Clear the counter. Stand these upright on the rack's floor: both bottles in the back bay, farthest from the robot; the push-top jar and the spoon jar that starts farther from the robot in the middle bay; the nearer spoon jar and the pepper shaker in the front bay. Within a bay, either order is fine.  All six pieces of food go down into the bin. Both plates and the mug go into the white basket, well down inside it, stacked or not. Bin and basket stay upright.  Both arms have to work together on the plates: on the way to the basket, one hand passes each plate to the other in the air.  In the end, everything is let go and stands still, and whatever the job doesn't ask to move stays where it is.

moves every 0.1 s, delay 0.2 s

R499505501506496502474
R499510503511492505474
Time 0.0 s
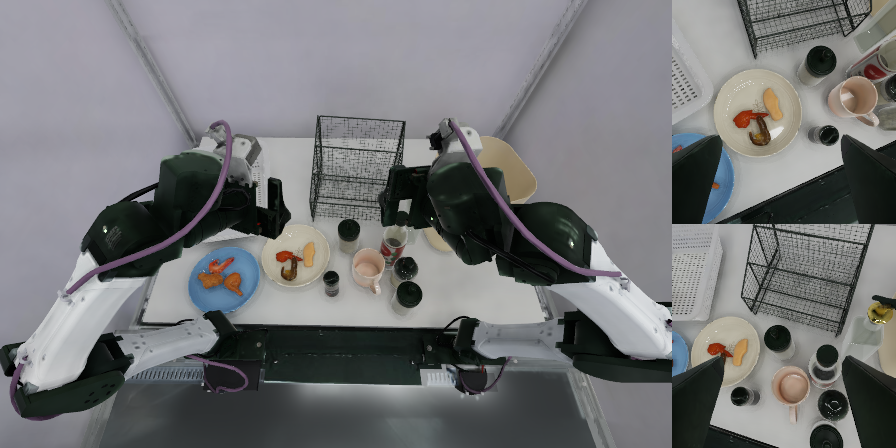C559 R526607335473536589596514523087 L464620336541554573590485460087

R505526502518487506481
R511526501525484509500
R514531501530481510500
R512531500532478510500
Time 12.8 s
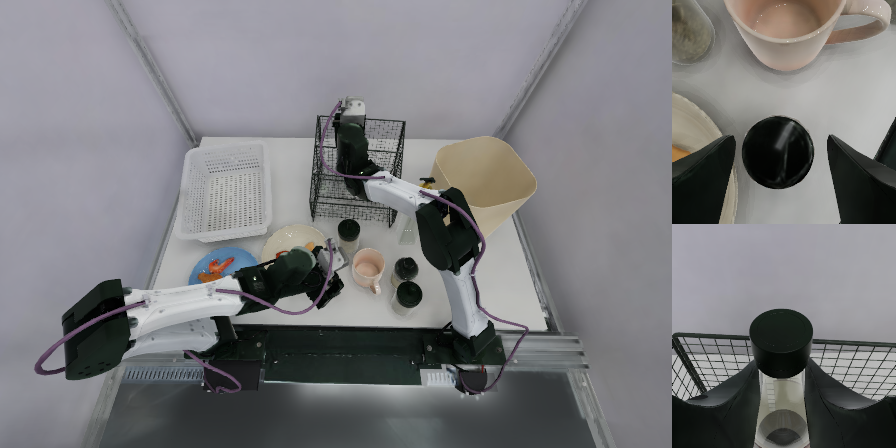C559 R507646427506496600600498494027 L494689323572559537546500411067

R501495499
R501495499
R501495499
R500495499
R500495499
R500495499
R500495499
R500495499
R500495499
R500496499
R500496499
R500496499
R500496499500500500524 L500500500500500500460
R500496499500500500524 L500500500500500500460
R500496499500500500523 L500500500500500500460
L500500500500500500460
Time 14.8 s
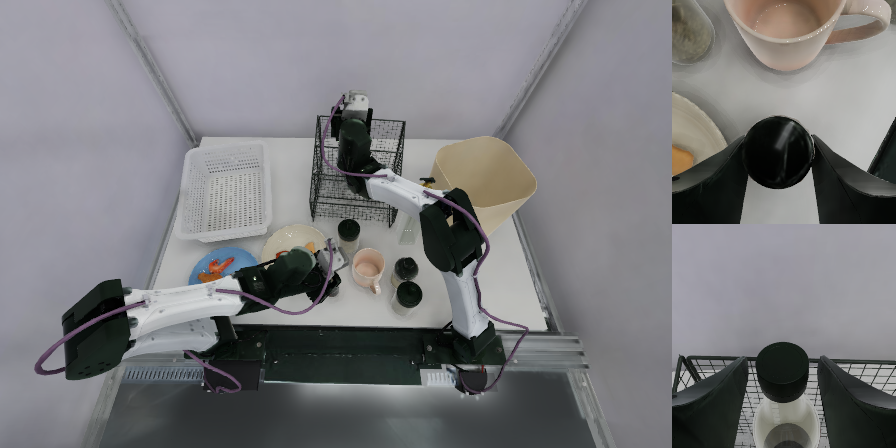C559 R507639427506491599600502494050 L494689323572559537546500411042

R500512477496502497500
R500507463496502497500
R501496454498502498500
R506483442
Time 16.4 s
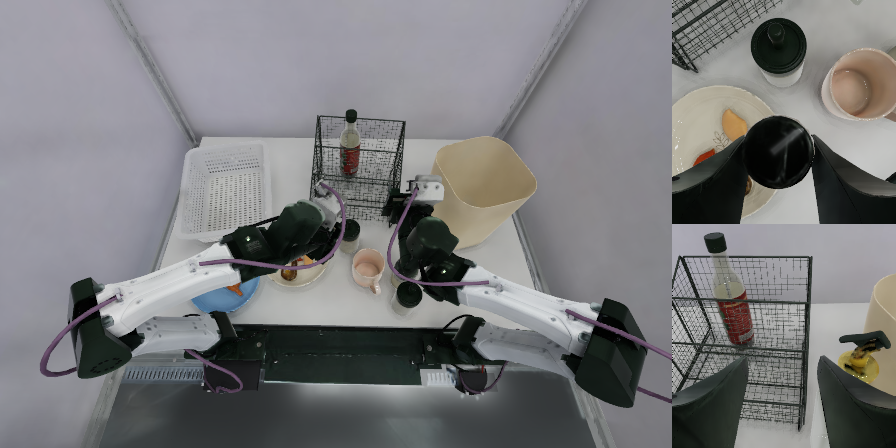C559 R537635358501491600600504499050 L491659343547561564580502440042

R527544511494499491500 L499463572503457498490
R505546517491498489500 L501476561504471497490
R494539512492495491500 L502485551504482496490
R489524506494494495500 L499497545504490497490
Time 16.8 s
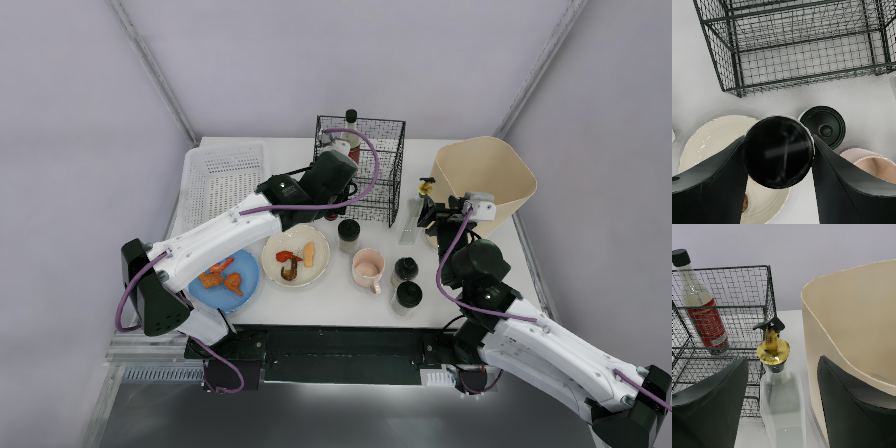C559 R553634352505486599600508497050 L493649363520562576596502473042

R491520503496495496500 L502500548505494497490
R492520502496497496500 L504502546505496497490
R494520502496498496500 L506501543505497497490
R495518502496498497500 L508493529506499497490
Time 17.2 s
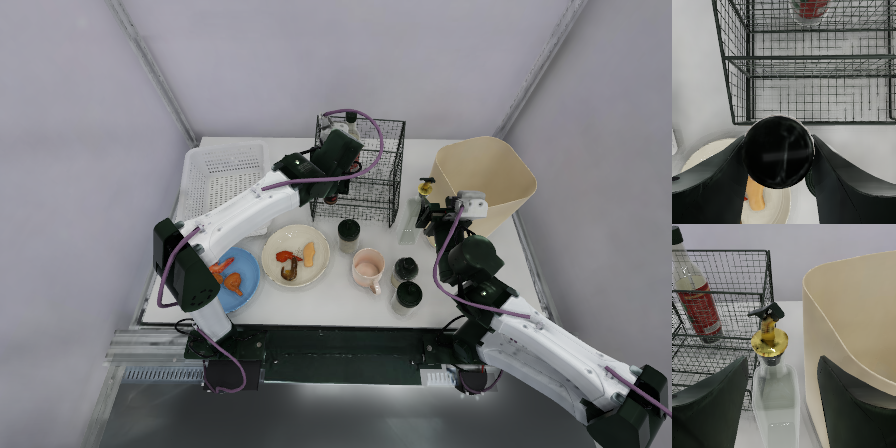C559 R553639354502489599600503498050 L493651377508562578599503488042

R497511502498499498500 L509484519507500496490
R498503501 L509479512507500495490
L509477510507500495490
R500498500 L508478509507499495490
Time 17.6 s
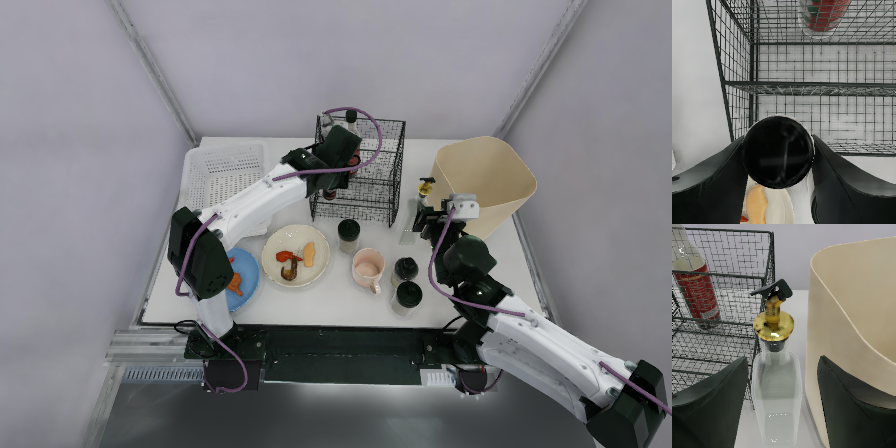C559 R552644355500494600600499500050 L492657386505564577599504490042

R501498500 L507480509507499496490
R501498500 L506484508506499497490
L503489505504499498490
L501495503
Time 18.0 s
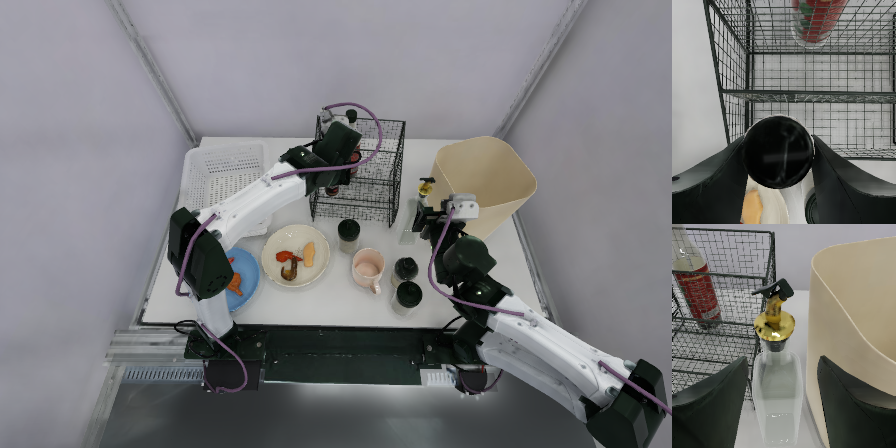C559 R552644355500493600600499500050 L494653387507561579599501490042

hold
hold
hold
hold
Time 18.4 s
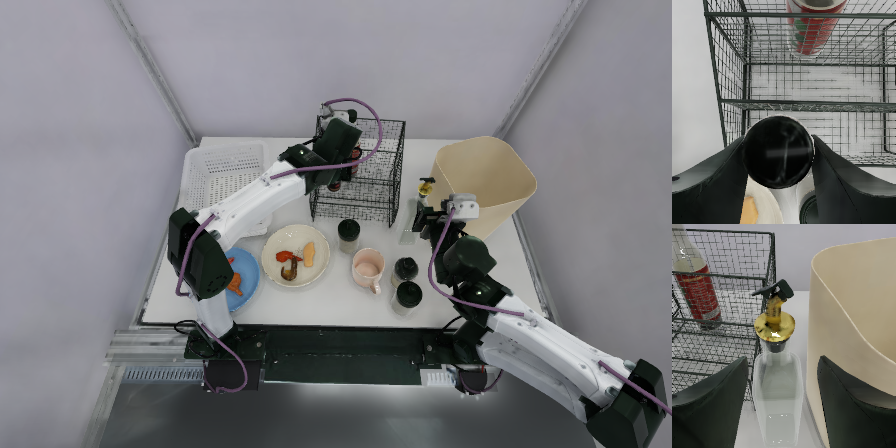C559 R552644355500493600600499500050 L494651388508559581600500490042

hold
hold
hold
hold
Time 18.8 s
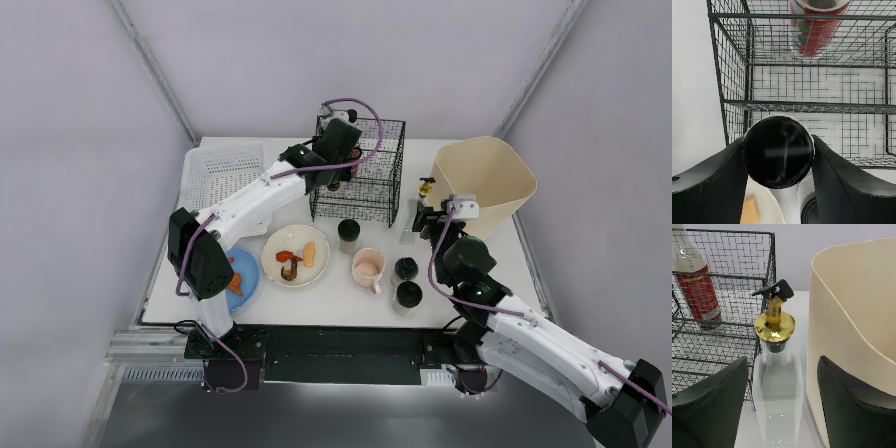C559 R552644355500493600600499500050 L494651389507559581600501491042

hold
R497499507501499501510 L503505504502500498490
R494499515502499502510 L506509509504501496490
R492502522502499502507 L506522510504500496490
R491505527 L505535508503500498490
R493505525503498502500 L502543504
R494502522504498504500 L501546503501500499490
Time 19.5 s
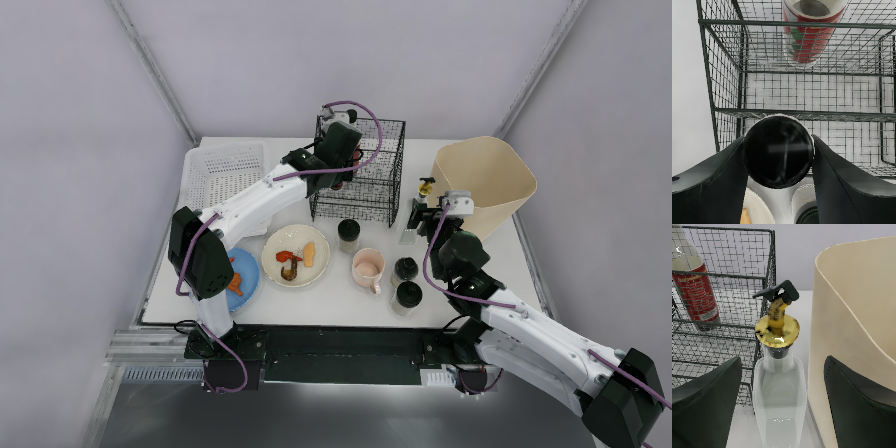C559 R551647359500494600600498500060 L496654390509556582600498491042

R496504517503498503500 L499544502500500499490
R498506514503499503500 L499541501500500500490
R499505509502499502500 L497535499499500501490
R499503505 L495533496497500502490
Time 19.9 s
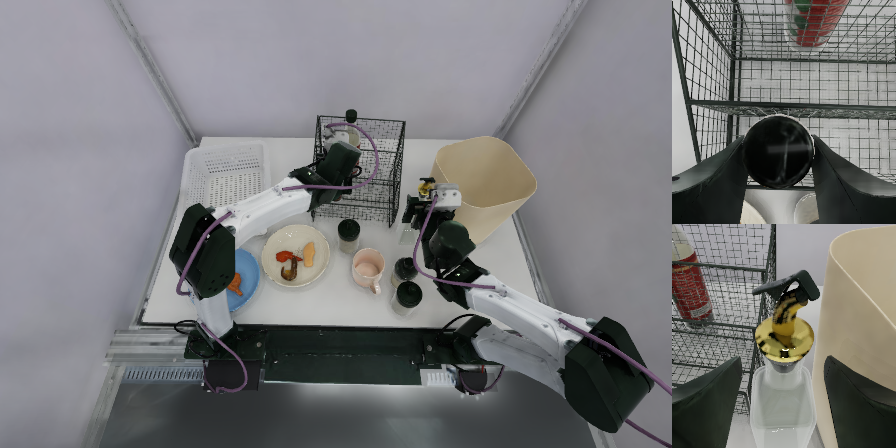C559 R550652366501496600600497499060 L495668390508557582600499491042

R499497502502498503500 L495522496
R499495501502499503500 L496515497
R500497501 L496509498
R500498500 L497508498
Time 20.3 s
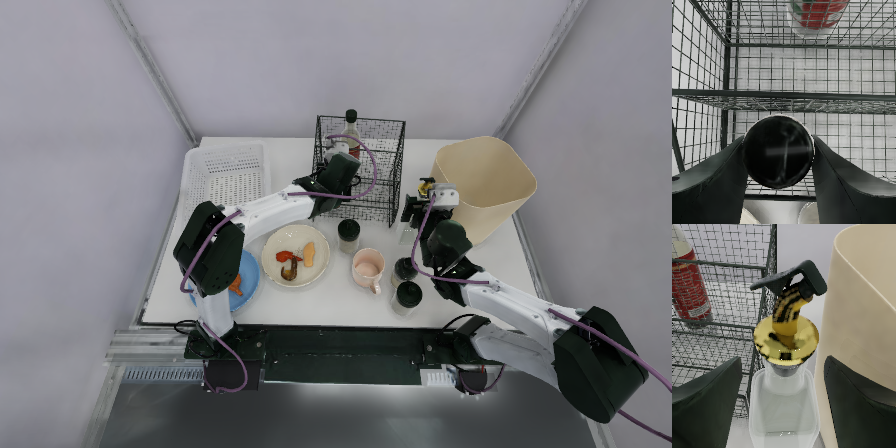C559 R550654367500496600600497500060 L495675390507558581600500491042

R500498500 L496509497
L496509497
L496508497
L497505498
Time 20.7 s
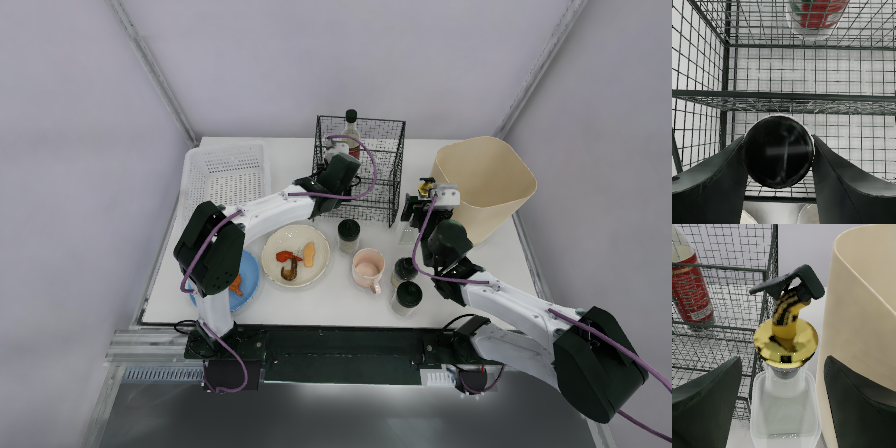C559 R550653368500495600600499500060 L495676390507558581600500491042

L498502500
L499500500
hold
hold
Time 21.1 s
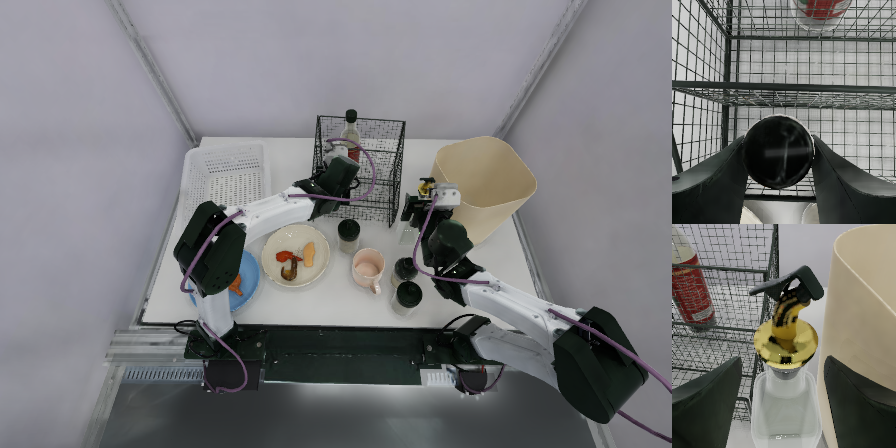C559 R550653368500495600600499500060 L494678389506559580600501491042

hold
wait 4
R500500500500500500460 L501499500500501500515
R500500500500500500460 L501499500501500500515
R500500500500500500460 L500499500501500500515
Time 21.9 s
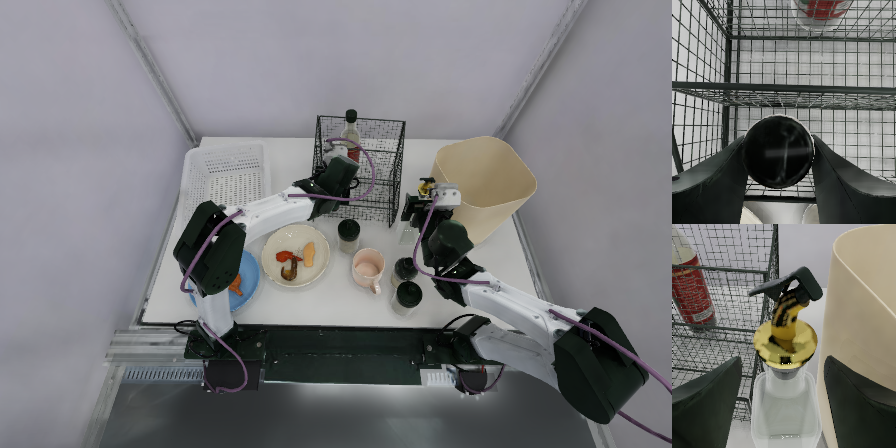C559 R550653368500495600600499500054 L494678389507559580600501491042

R500500500500500499475
R500500500500500499475 L498501498
R500500500500500499475 L498501498
L498500498
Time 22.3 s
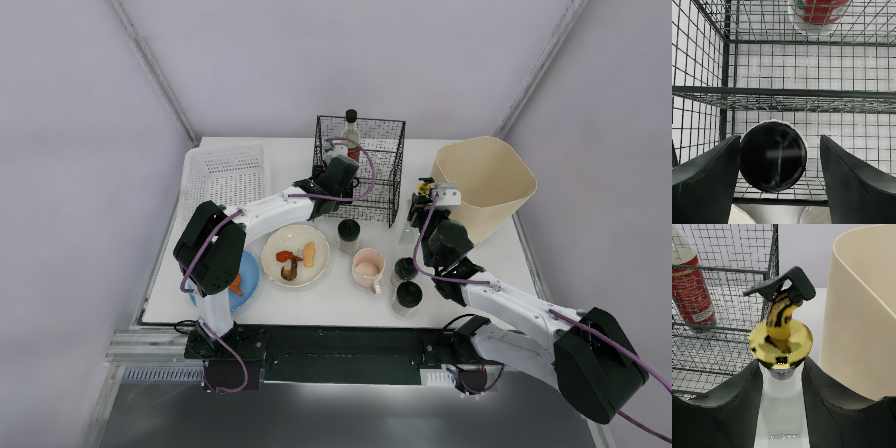C559 R550653368500495600600499500027 L494677390507558581600500491056

R503493496497500498490 L496491490499500502500
R507486491495501496490 L494482483498499503500
R507463486495501496490 L492471476498499503500
R504440485497502497490 L492460473
R493415487 L496449471500500500500
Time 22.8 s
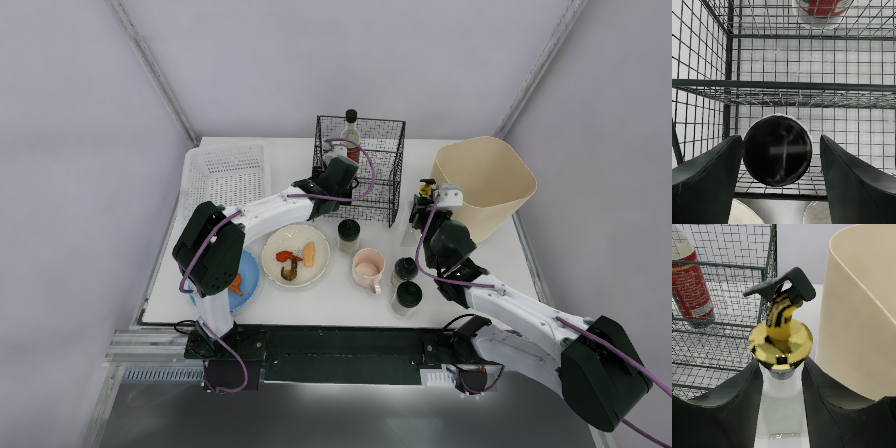C559 R551653366500498600600497500027 L493677388506560580600502491056

R486400488504501501490 L497443471
R481399494504499502490 L483445473501500498500
R483404500503499502490 L467451475501501498500
R482419521 L442465477
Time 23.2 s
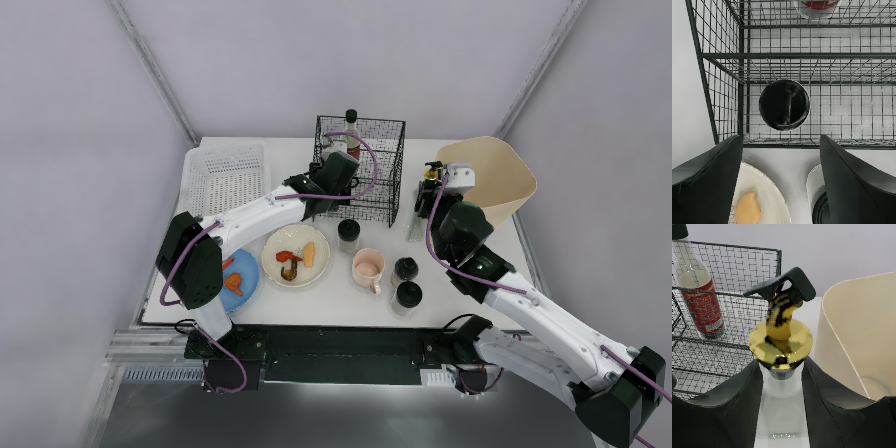C559 R548630362498499600600497502027 L492665381507560580599503489056

R479430538502501501490 L427479478499502500500
R473443553 L416490479497503501500
R470451561502500501490 L419492477496505502500
R467450562502499501490 L426490476496508501500
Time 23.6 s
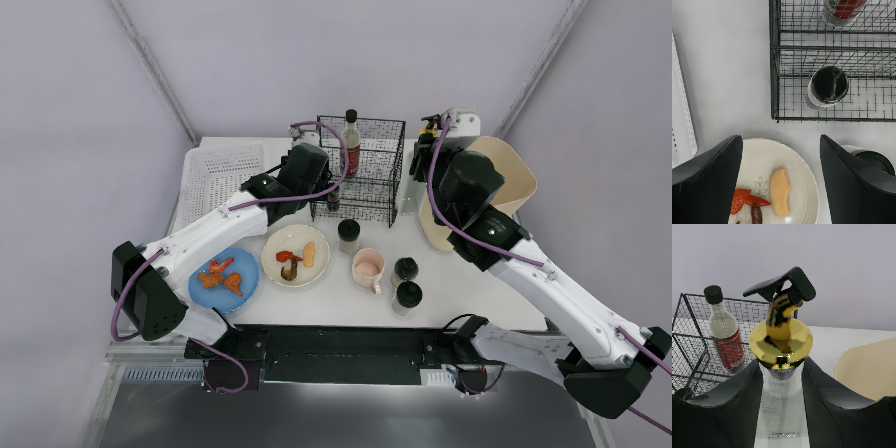C559 R540607370497498600600497503027 L475652375508556582600499491056

R465443560504498503490 L431488476496509501500
R470441557506498504490 L432491477496510501500
R476443555507498505490 L433494477496511501500
R488456546507498505490 L434496477496512500500
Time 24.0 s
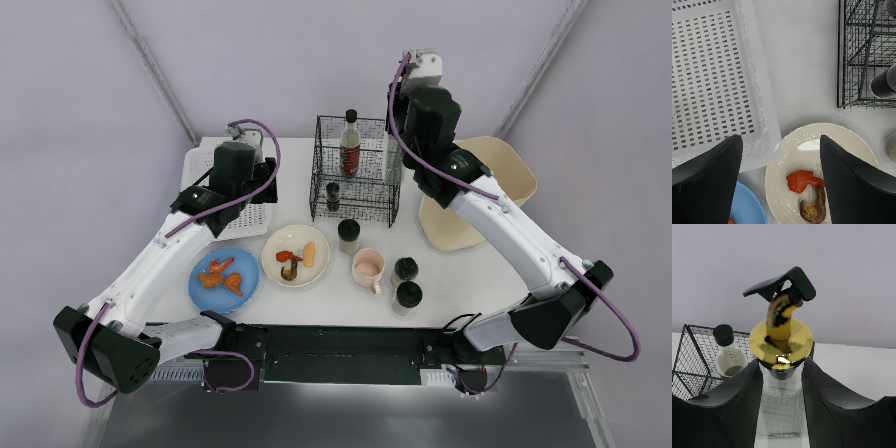C559 R531601390498502600600494502027 L450647370507556583600499493056

R497467538508499505490 L437496477496513499500
R503485533507499504490 L441493479497513499500
R505492534507499504490 L445487482499514498500
R505493532507499505490 L456481489501512499500
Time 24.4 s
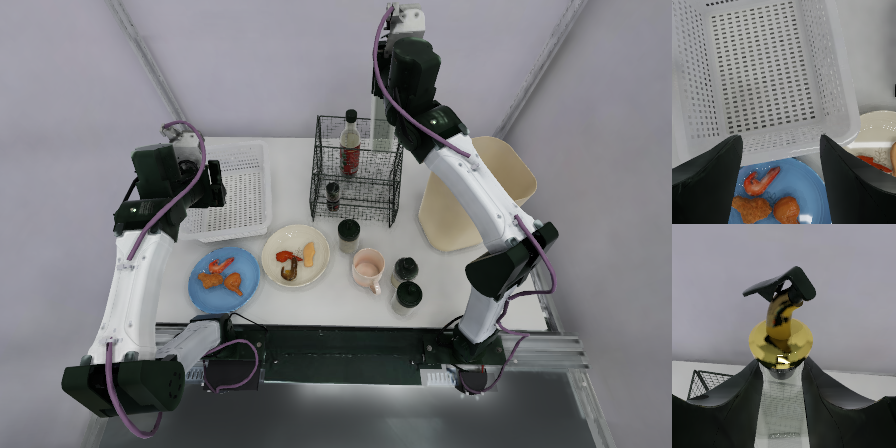C559 R525594410498500600600495502027 L418643364503556582600500497056

R504489530508500505490 L463482494502510499500
R502476517511499506490 L486491498500510498500
R500463505513499507490 L502495500500510497500
R498462498512499507490 L510497502500509497500
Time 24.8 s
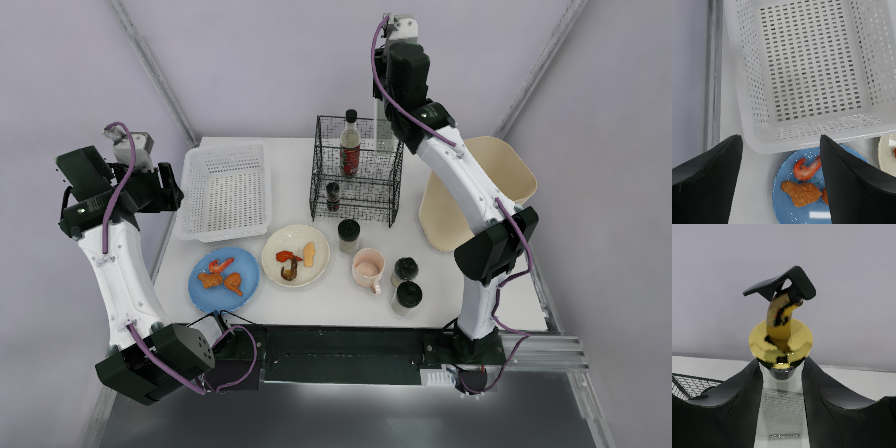C559 R527604421499506600600493501027 L397639360501556583600502498056

R498463497511499506490 L511496502500507496500
R499463497511499506490 L509496503500506496500
R499463497511499506490 L508496503500505496500
R499464497511499506490 L507497503500504497500
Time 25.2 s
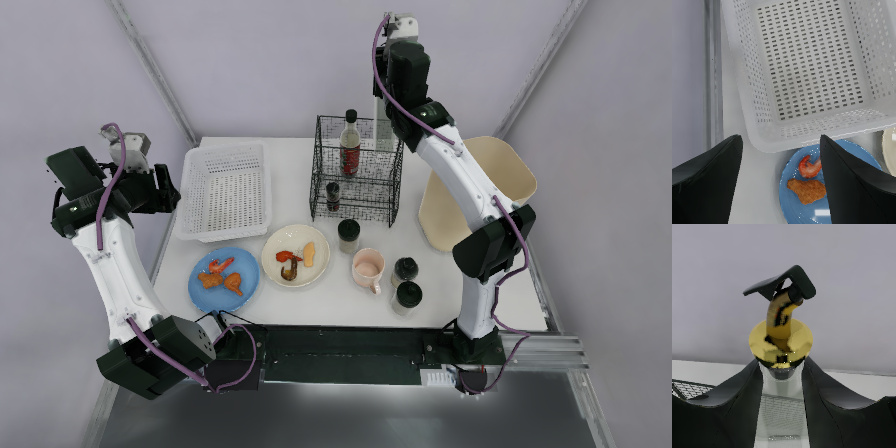C559 R527604422498505600600493502027 L397638359505556583600502493056

R499470497509500506490 L505499501500502498500
R499480498506500504490 L503500500
R499491499503500502490
hold
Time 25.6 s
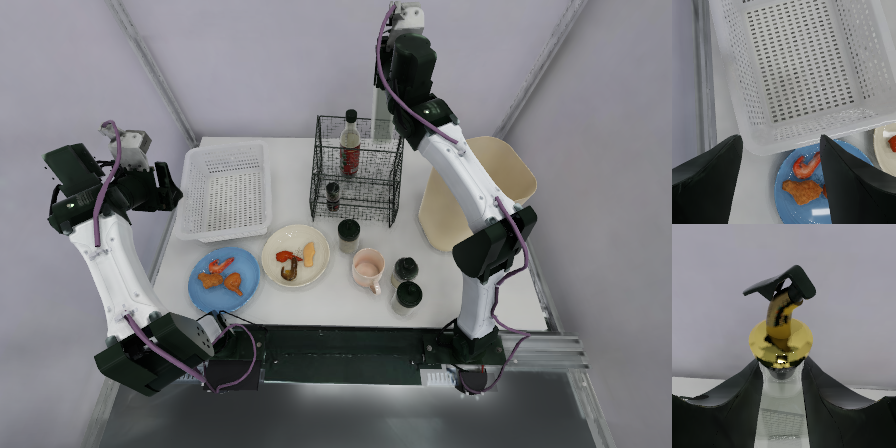C559 R527596422498497600600497502027 L399638360509556582599499490056

R500504500
R500505500
R500505500
R500505500
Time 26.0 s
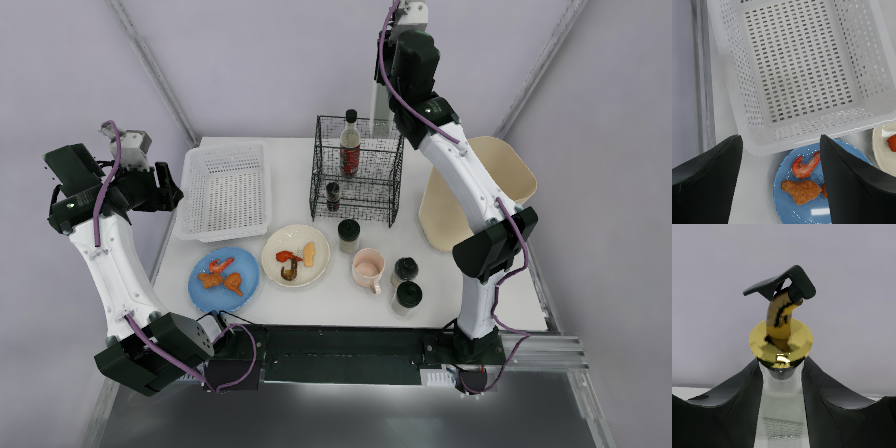C559 R527594422498494600600499502027 L399638360509556582599499489056

R500505500
R500505500
R500505500
R500505500
R500505500
R500505500
R500505500
R500503500
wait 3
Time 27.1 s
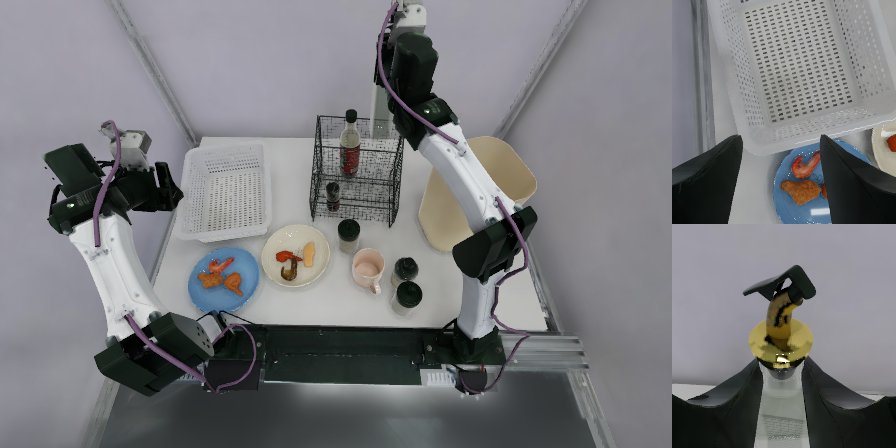C559 R527595422498495600600499502027 L399638360509556582599499489056

R500500503502499501490
R500501506504499502490
R500507508504499502490
R501509507505500503490
R502507504506500503490
R504503501507500504490
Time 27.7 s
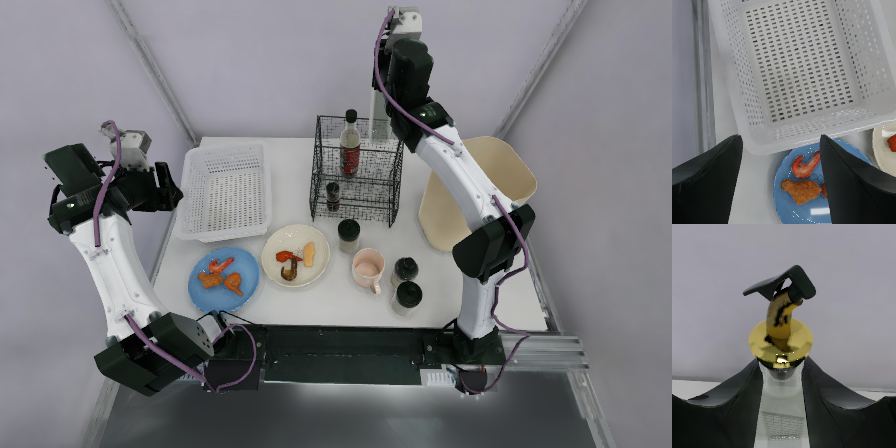C559 R526601423498497600600498502027 L399638360509556582599499490056

R506499498509500504490
R508493494511500505490
R509493492512500506490
R509495492513500506490
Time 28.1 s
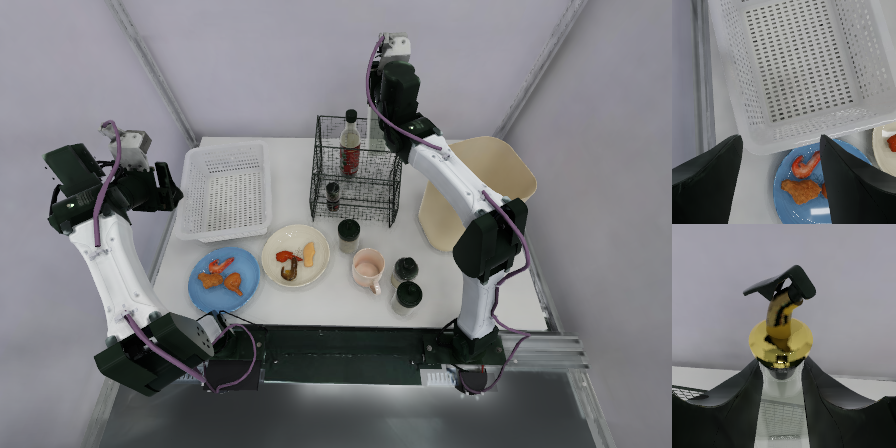C559 R525614426498501600600496503027 L399638360509556582599499490056

R508499493513500506490
R507504494512500506490
R506509496511500505490
R506510496510500505490
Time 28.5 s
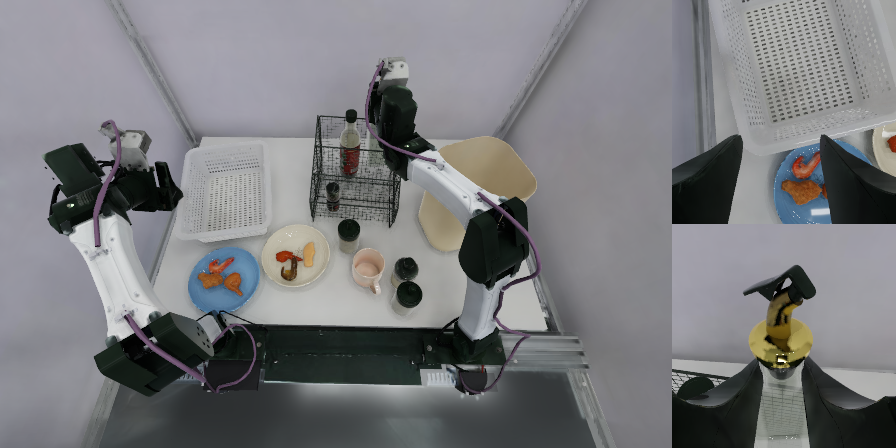C559 R525625424497499600600497503027 L399638360509556582599499490056

R506507497509500504490
R505507498508500504490
R504507499506500503490
R504512500503500501490
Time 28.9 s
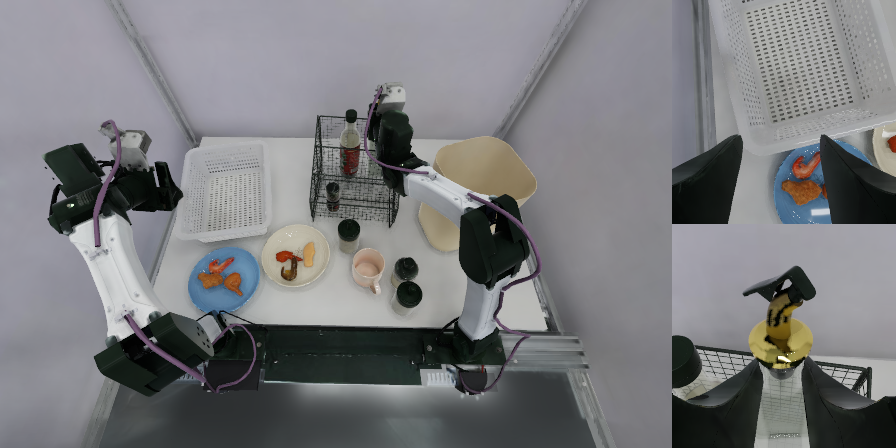C559 R526637423497499600600497502027 L399638360509556582599499490056

R503506501503500501490
R503501502503500501490
R503498503503500501490
R502497503
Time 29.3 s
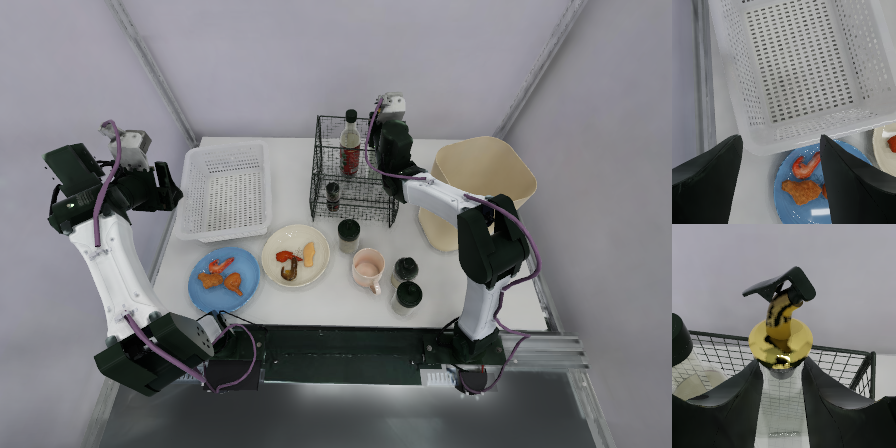C559 R527642422497498600600498502027 L399638360509556582599499490056

R502498503
R502498503
R502500502
R501502502
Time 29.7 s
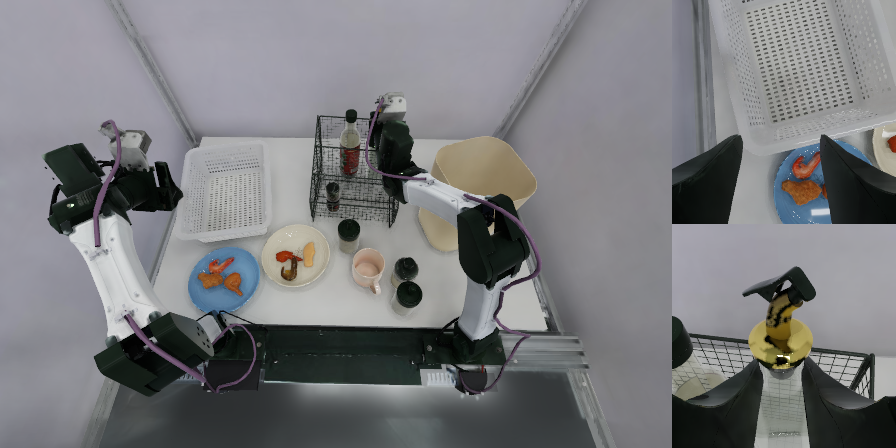C559 R527641422498496600600499502027 L399638360509556582599499490056

R499504501
R499505501
R499504500
R499502500
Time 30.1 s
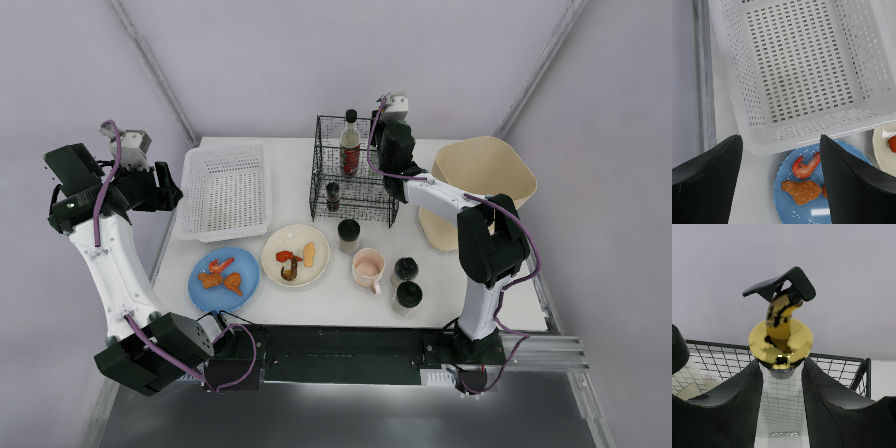C559 R528640423498494600600499502027 L399638360509556582599499490056

hold
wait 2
R499499499500500500527
R500499499500500500527
R500499499500500500525
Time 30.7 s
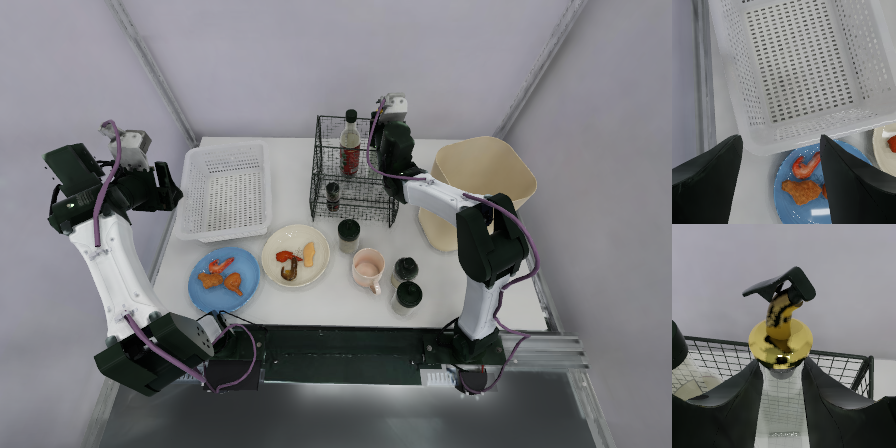C559 R527641423498495600600499502027 L399638360509556582599499490056

R500505499
R500508499496500498500
R500509499496500498500
R500509499496500498500
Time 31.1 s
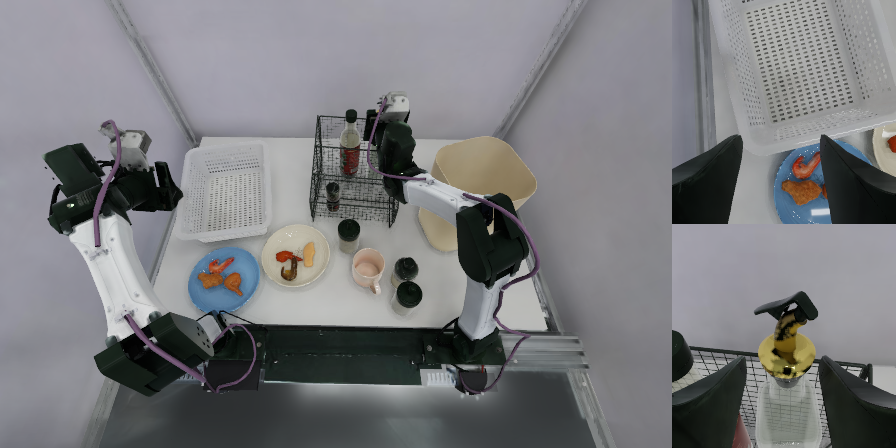C559 R527639423498491600600501502053 L399638360509556582599499490056

R501505487496501498500
R503501475497502499500
R504497461497502499500
R506489452498503500500
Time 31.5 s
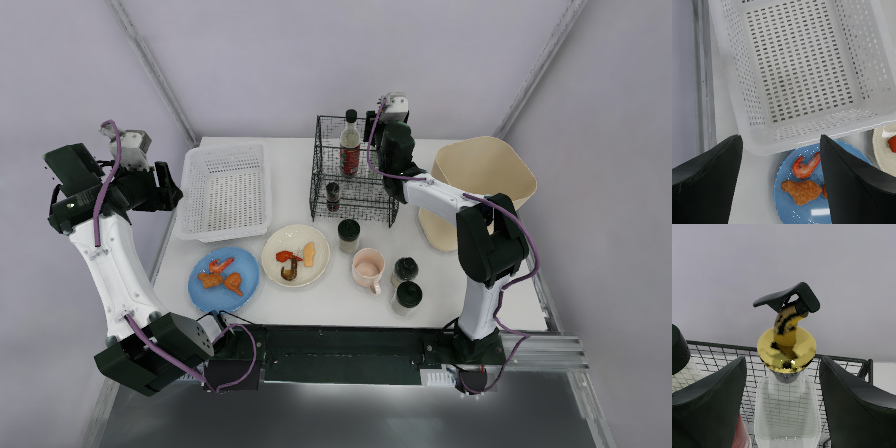C559 R528641422498494600600499502053 L399638360509556582599499490056

R507487441496503500500
R511493434492505500500
R517512425486507499500
R521528420482508499500
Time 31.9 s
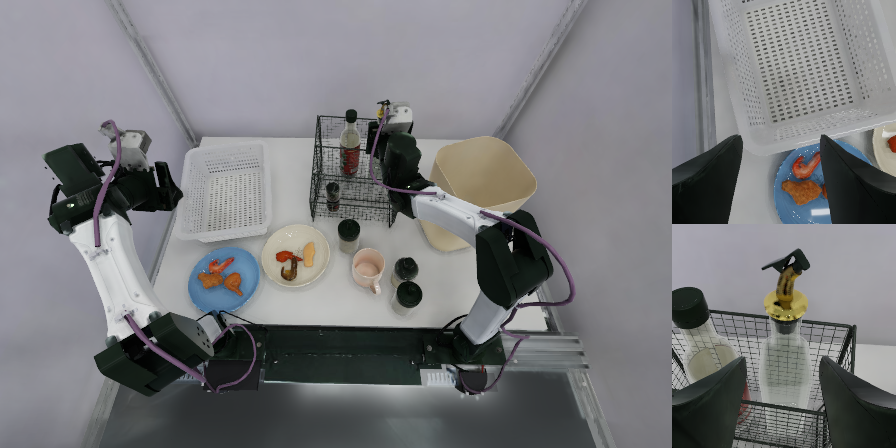C559 R528638408497497600600498503053 L399638360509556582599499490056

R524542417479509499500
R526548417477509498500
R527549417477510497500
R529549416477511497500
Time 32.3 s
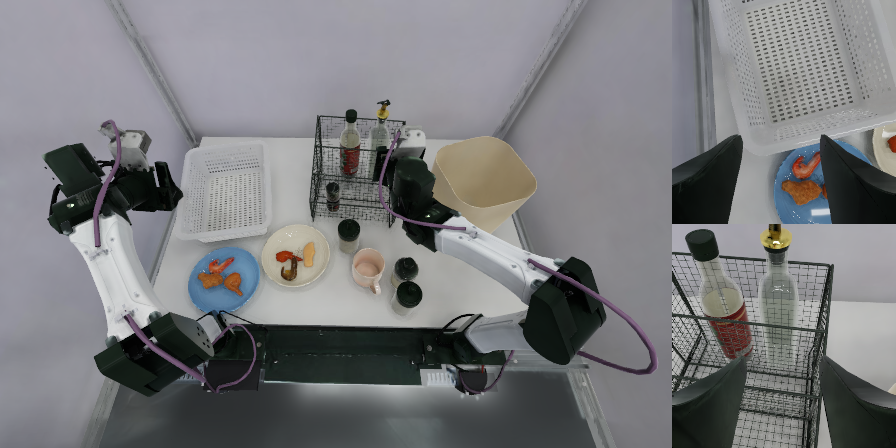C559 R531639383498509600600499502053 L399638360509556582599499490056

R531551415477512496500
R535554415477512494500
R537551416478512493500
R539547416479513492500
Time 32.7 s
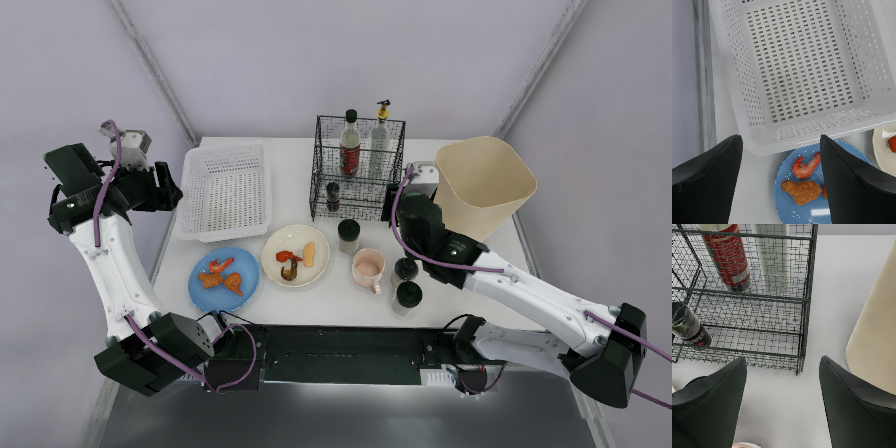C559 R534646357499526596600503500053 L399638360509556582599499490056

R534542427482512494500
R528532439486511496500
R524529466493511497500
R521529487498510497500
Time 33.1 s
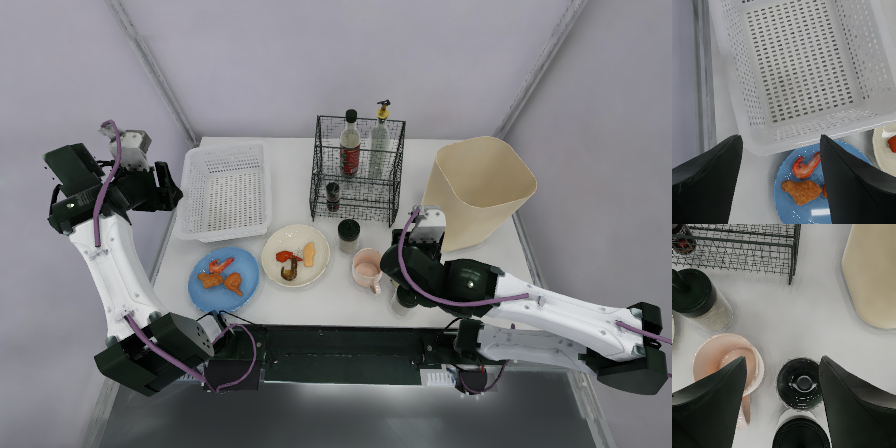C559 R537658331499547588600502500053 L399638360509556582599499490056

R518520501502509496500
R516514504503506495500
R510504505504505496500
R509502506504504496500
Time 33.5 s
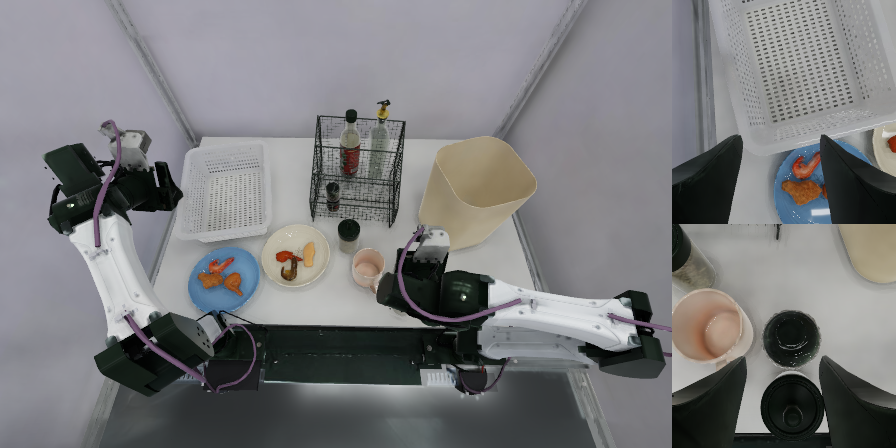C559 R540666324503554584600502496053 L399638360509556582599499490056

R509502506504504495500
R509502505504504495500
R508502505504503495500
R507501504503502496500
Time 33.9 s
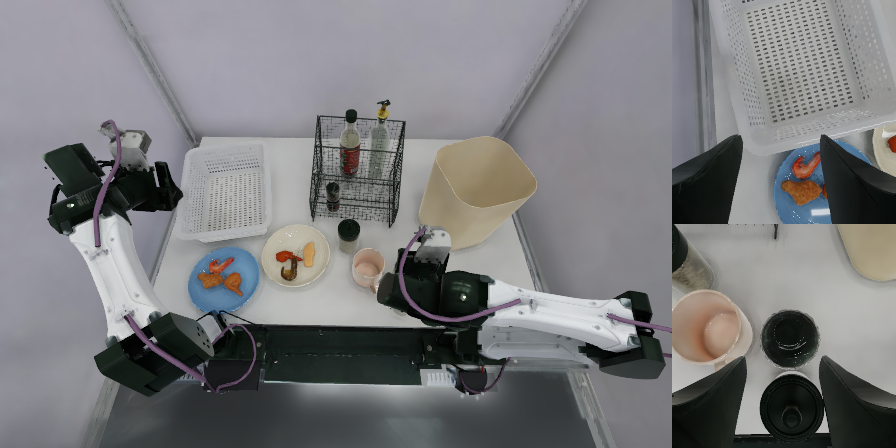C559 R540666324503554584600503494053 L399638360509556582599499490056

R506500502502501496500
R504500501
R502500500
hold
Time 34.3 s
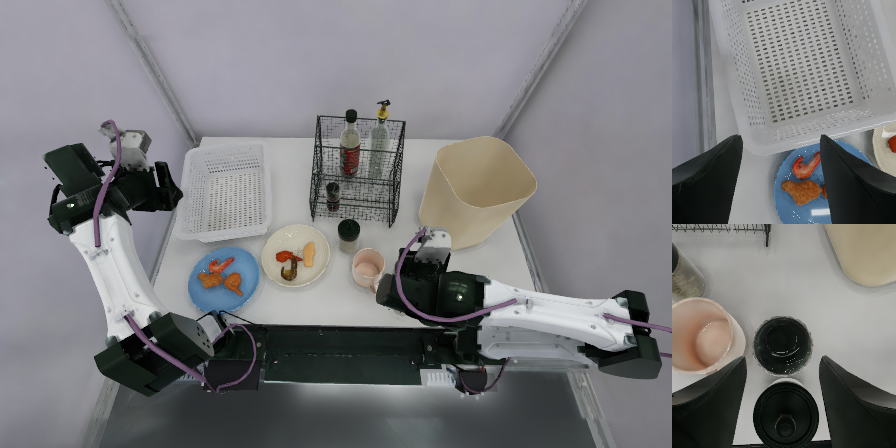C559 R542667325507551586600500492053 L399638360509556582599499490056

hold
hold
hold
hold
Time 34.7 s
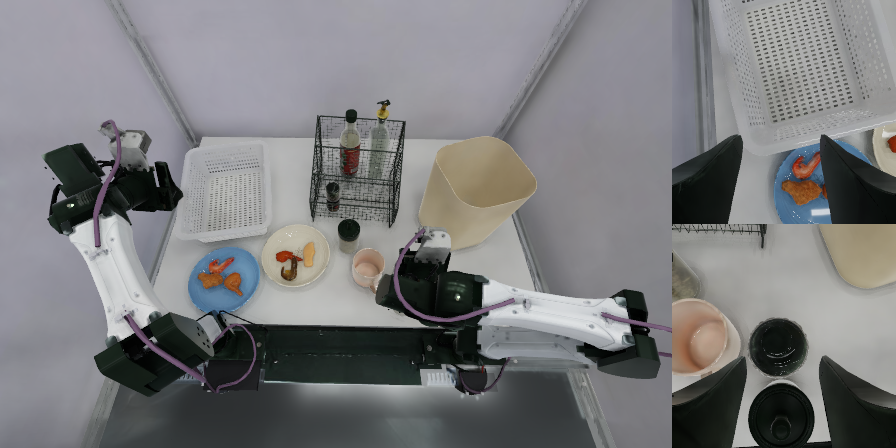C559 R542667325508550586600498492053 L399638360509556582599499490056

R493504509500499502500
R488509518500498504500
R489518521500498504500
R488524518500497504500
R488526509499496503500
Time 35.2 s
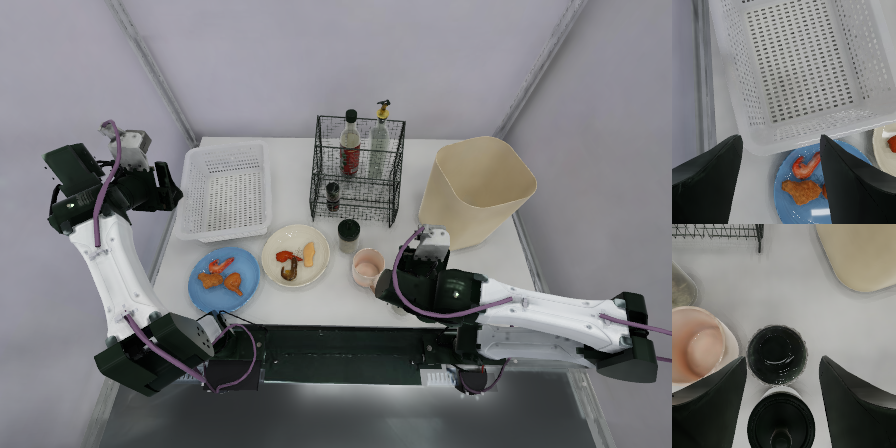C559 R543668328511550586599498489053 L399638360509556582599499490056

R490526505498496503500
R490518502498496504500
R490511501498497504500
R488504500498497505500
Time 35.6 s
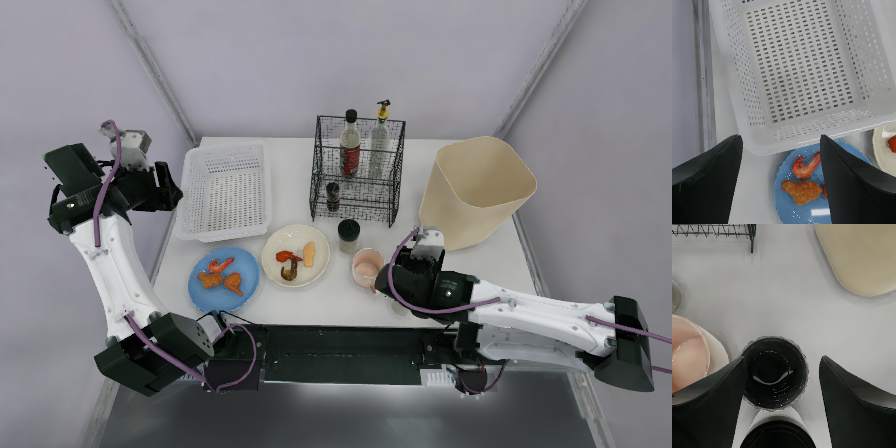C559 R544676331512549587599495489053 L399638360509556582599499490056

R489502500498497505500
R490502499498497504500
R490503499497497504500
R492503499498497503500
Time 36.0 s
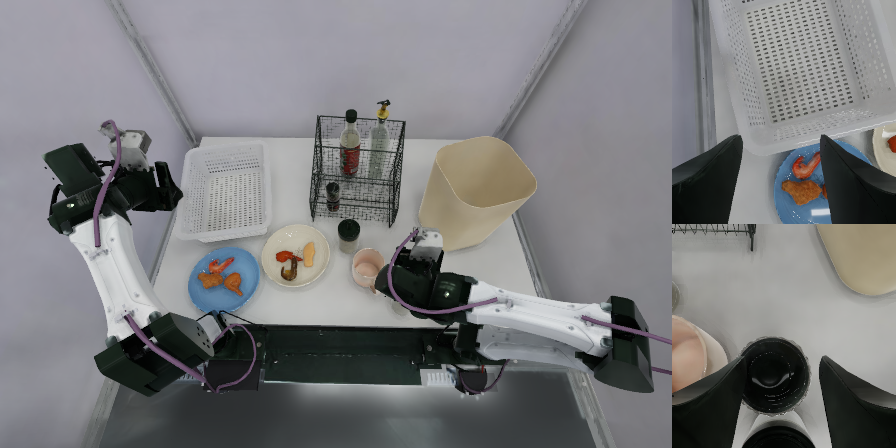C559 R544677332511548587599496489053 L399638360509556582599499490056

R495502499498498502500
R498502500
R500501500
hold
